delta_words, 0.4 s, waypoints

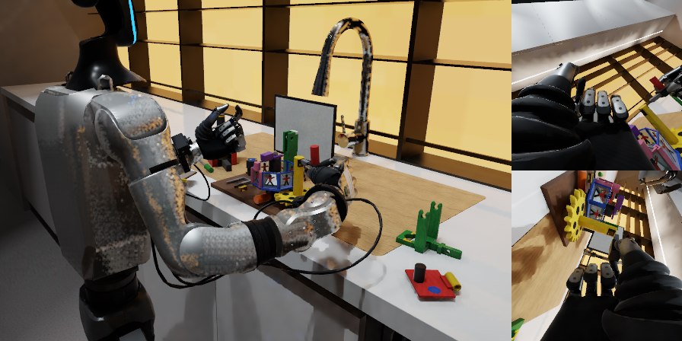R 110 255 748, -48 -3 88, -87 12 -47, 18, tips -5 -79 141, -4 -113 142, 3 -82 91, 19 -84 92, 32 -91 85. L -46 158 842, 32 -94 -14, 83 21 52, 16, tips -2 87 136, -1 118 138, 6 89 85, 19 95 84, 32 100 78. Camera 378, 0 33 94, 100 0 0

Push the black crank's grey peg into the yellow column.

R right 5 down 10 away 4 tipnear 5 cw 1 tipleft 6 close 18i500500500 L right 0 open 4t500500500i500500500m500500500r500500500
